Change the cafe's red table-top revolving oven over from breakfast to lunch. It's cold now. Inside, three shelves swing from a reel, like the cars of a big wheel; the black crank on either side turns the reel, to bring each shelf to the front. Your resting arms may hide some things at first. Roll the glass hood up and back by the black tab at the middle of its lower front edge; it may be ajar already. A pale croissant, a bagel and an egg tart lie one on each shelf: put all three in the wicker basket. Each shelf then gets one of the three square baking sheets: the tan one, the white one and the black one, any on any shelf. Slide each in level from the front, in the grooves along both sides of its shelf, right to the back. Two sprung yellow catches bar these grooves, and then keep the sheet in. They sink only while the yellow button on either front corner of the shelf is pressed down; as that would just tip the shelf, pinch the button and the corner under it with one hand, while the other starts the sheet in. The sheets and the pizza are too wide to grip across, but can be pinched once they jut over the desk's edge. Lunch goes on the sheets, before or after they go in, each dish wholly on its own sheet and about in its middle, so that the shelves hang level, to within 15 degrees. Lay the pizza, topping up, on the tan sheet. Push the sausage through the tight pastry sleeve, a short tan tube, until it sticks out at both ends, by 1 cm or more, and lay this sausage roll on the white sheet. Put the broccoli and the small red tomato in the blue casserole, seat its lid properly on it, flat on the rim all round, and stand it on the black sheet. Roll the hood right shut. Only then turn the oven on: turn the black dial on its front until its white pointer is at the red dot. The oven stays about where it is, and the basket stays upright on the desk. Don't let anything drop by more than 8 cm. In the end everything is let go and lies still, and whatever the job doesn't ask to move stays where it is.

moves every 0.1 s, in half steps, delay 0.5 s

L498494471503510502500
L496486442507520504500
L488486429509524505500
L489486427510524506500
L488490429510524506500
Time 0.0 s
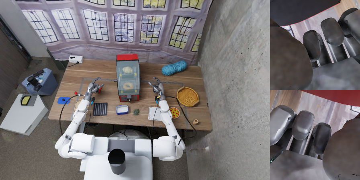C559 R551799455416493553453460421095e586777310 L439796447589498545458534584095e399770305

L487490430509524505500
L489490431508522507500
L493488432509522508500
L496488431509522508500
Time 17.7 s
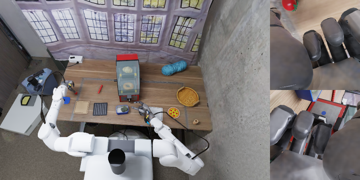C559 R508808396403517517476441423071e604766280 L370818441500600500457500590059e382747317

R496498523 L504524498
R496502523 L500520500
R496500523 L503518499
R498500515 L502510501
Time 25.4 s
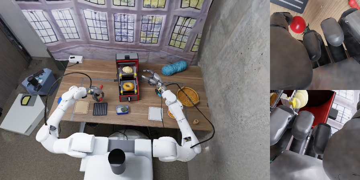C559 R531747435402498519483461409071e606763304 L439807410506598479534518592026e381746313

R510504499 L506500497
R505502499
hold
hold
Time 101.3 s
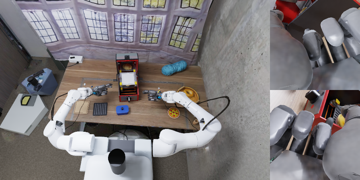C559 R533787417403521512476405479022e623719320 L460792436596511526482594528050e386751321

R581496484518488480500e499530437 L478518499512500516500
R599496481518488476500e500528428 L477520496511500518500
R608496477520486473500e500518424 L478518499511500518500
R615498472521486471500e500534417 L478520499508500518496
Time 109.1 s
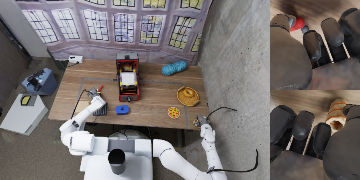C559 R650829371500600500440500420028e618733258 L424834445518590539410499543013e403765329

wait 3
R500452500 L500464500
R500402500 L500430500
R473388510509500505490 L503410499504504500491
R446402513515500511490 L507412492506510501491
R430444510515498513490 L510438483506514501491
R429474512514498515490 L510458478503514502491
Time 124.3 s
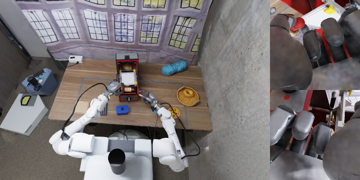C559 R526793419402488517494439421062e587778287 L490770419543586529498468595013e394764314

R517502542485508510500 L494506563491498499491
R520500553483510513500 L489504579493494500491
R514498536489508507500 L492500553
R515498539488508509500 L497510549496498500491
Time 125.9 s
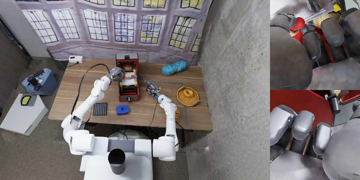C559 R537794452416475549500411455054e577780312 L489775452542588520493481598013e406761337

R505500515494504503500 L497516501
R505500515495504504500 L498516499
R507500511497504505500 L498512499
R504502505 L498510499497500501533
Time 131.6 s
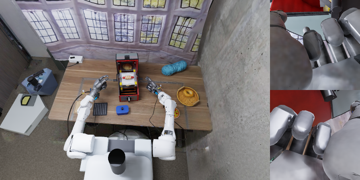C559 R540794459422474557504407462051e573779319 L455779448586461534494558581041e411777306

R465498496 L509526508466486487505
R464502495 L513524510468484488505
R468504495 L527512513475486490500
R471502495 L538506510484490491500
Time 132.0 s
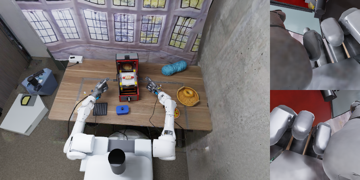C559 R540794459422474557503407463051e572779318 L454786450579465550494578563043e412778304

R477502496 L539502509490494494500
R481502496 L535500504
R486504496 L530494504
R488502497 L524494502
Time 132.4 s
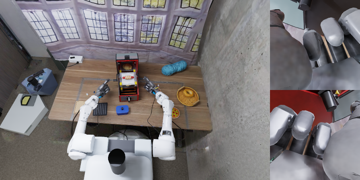C559 R533793459422474557504407462051e570780318 L456793451570474567495591541047e418780305

R490502497 L521496503
R490502497 L519496504
R490504497 L520496502
R490502497 L518498501
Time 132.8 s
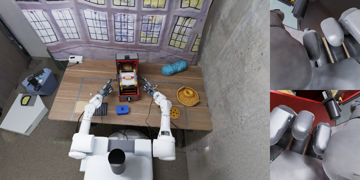C559 R530793458422474556504407462051e568780318 L463794452567475570496593537047e423782307

R492502498 L515498502
R496502500 L508496502
R497502498 L503496502
hold
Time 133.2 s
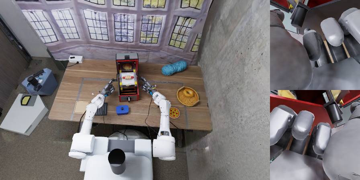C559 R529793458422474556504407462051e567781317 L466794453567475570496593537047e425782308

hold
hold
R498504499499500497460 L502498501500500500460
R500502500499500497460 L502500501500500500460
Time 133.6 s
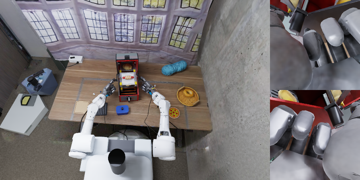C559 R528793458422474556504407462051e567781317 L467794453567475570496593537047e425782308

R498500499500498500486 L500500500500500500487
R500500500500498500495 L500498500501500498495
R500500500500500500495 L501498498501500498495
R500500500500500500495 L501500498500500500495
L500500500
R500490500 L502488501
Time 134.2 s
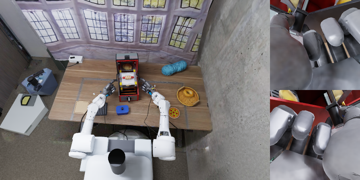C559 R528794458422475557503407463015e566781317 L468794453567475570496593537015e425782308

R499482502 L501480503
R499470506 L500470507
R498460511 L500460512
R497454517 L500452516
R497450521 L500450521
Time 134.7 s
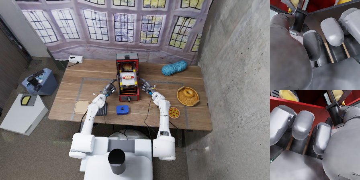C559 R528794458421475557503407463015e567781318 L468794453567475570496593537015e425782308

R498452524 L498452524505500499490
R497456526 L498456524
R496464528 L498462527
R496470528 L497468529
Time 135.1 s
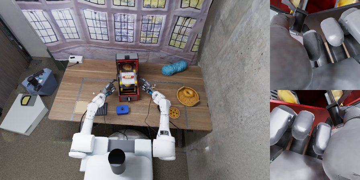C559 R528791458421477557502406465015e566780319 L468791453567477570496594535015e425782310

R497476529 L497474529
R496480530 L497480529
R496486530 L498484531
R496490530 L498488531
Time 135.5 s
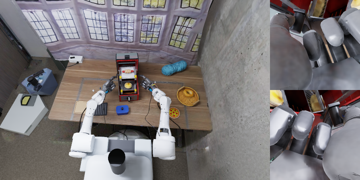C559 R527785462421475556503407463015e566778324 L467785457567476570496593536015e425781314

R495494532 L498494531
R495498532 L497498533
R495504532 L498502531
R496506528 L497506529
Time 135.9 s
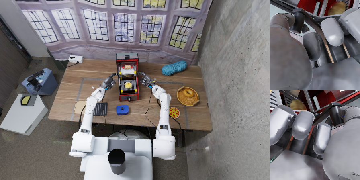C559 R527781468421475556503407463015e565776329 L467781463567475570496593537015e426780319

R496506519 L499506518
R498508515 L498508515
R496510514 L498508515
R496510514 L498510515
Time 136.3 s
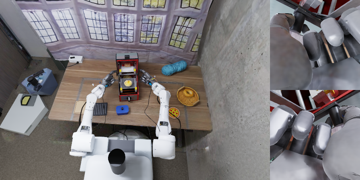C559 R526780474421474556503408462015e565773334 L466780469567474570497593537015e426778325

R497510512 L499510513
R497512512 L499512513
R497512512 L499512513
R498510508 L500510507
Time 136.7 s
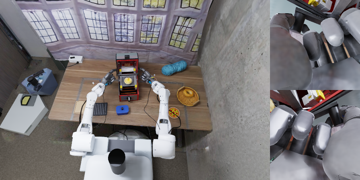C559 R526781477422474556503408462015e565771337 L466780472567474569497593538015e426776328

R499508502 L501508503
R498506499 L500506500
R498506499 L500506500
R498506499 L500506500
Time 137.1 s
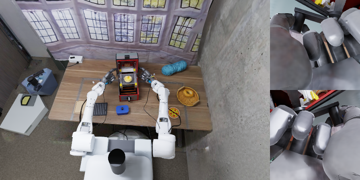C559 R526782480422474556504408462015e565769339 L466782475567474569497593538015e427776330

R498506499 L500506500
R498506499 L500506500
R498506499 L500506500
R498506499 L500506500
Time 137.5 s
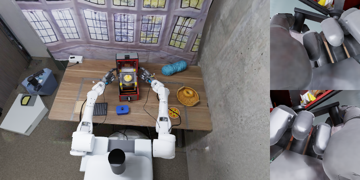C559 R526782480422474556504408462015e565769339 L466782475567474570497593538015e427775330

R498506499 L500506500
R500504500498500499514 L501504498499500502514
R500502500498500499513 L501502498500500500505
R500500500498500499526 L501502498500500500513
R500492500500500500521 L500500500500500500510
R530486504504498498517 L500498500500500500517
R559484506506496494509 L500496500500500500514
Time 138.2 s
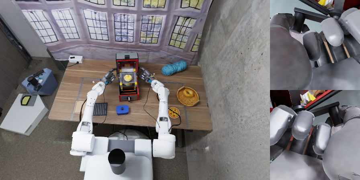C559 R526782480422474556503407462016e565769340 L466782475567474570497593538015e427775330

R567486504511492481500 L488496497500500500514
R550486497514486471500 L477494496500500500509
R532488493515484467500 L459496495500500500508
R526486492516482465500 L451496493499500502505
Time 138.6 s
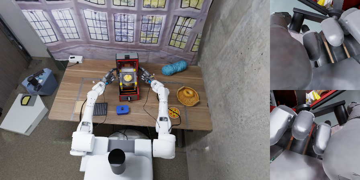C559 R526784479420476555503407464045e567768340 L466782475567474570497593537032e427775330

R519482490517482466500 L443500479496500502500
R521480491517482466500 L440500463492500502500
R515480490516480468500 L438506455491498504500
R512478491516482468500 L441508454491498504500
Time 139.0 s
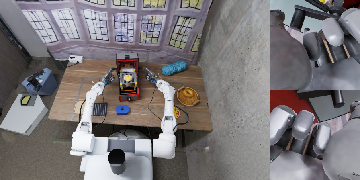C559 R536784478413487547490410457048e576765341 L463782475567474569497593537047e424775329

R507476488517482466500 L445514452491500504500
R504474486517480466500 L445518452491500504500
R502474485516480468500 L446522450489500503500
R499472486516480468500 L446522450489500503500
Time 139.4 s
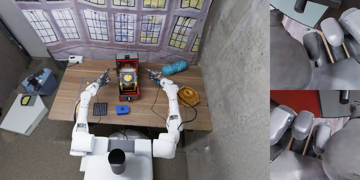C559 R540784476406505534476419446048e585761340 L452782469568479570496595532049e419775326

R496472484515480467505 L446522450491500504500
R496470484515480467505 L446522450491498504500
R494468483516480468505 L448524449489498503500
R494468483516478468500 L448524449489500503500
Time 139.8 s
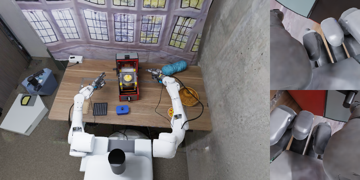C559 R542782472406525523466432435048e592756340 L443786459569485571495597525049e413775319

R492470482516478468500 L447524451491500504500
R491470483516478468500 L447524451491500504500
R490470481515478467500 L449524448489500503505
R490470481515478467500 L447522448488500505505
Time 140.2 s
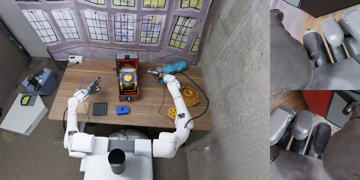C559 R543779469412545514461447425054e598751340 L434791449569491572494598518049e408775312

R490468481516478468505 L446522450490500506500
R490470481515478470505 L447522451491500504500e460474461
R490472481514478469500 L449524448489500503500e457470459
R490472481515478467500 L447530448488500505500
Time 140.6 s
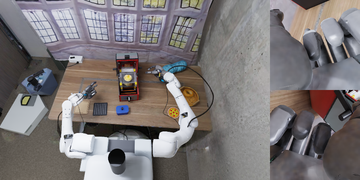C559 R542776465424564507462463415055e603745340 L425795439570497572493599511051e403773306

R490472481515478467500 L449528448489500503500
R489472480514478469500 L449524448489500503500
R490472478514478469505 L448524449489500503500e461460464
R490472478514478469505 L449526452489500503500e460456465
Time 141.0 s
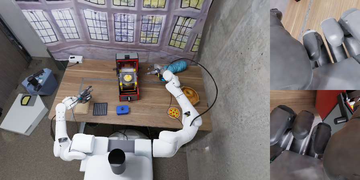C559 R542772461440580504468480408058e606739340 L416799429570503571491600504053e397769299

R491474479514476469500 L448534449488500505500
R490476481513478470500 L456534452489500503500
R493480489509486480500 L471520470494498503500
R491480488508486482500 L480522482496498502500e485478487
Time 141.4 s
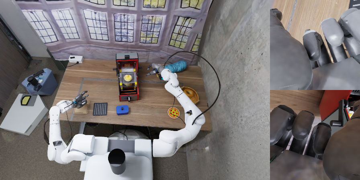C559 R541769457459591504478494403061e609734340 L407804420571509570490599497053e392765293

R493482484509484480500 L487526486497500501500e483478490
R490480485509484480500 L488534481
R493486492506492490500 L495522488
R492486493504492493505 L498516496
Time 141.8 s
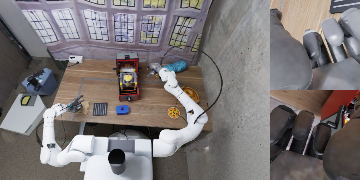C559 R541766454477597507491505401062e611729340 L399810411570516570488599490053e387759288

R495488493505492491505 L498516499
R493486492506492490500 L498516499e494492503
R493488492503492490500 L500514500e492490502
R493488492503492490500 L498516496497502501500
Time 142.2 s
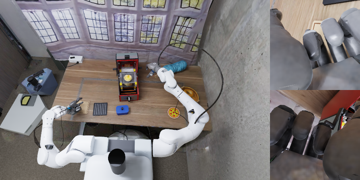C559 R540764452488599510499510401062e611727340 L397815409570517569488599489053e386757286

R495486493505492491500 L499518495
R493488492504492493500 L498514499
R494490494502496497500 L500506500
R495490497
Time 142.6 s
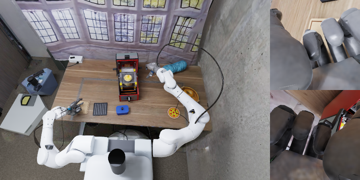C559 R540764451495599512504512401066e612726340 L396817409570516570488599489053e385757286

R495492497
R495492497
R495492497
R497494498
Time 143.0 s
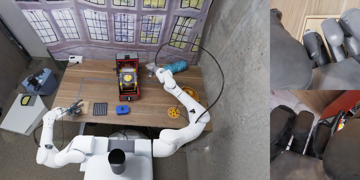C559 R540763450499599513508514401066e612726340 L396821408570517569488598488053e385756287

R498494499
hold
hold
hold
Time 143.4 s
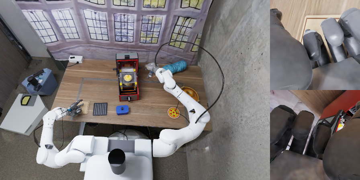C559 R540763450499599514508514401066e612725340 L396821408570517569488598488053e385756287

hold
L500504500
L500510500
L502514501
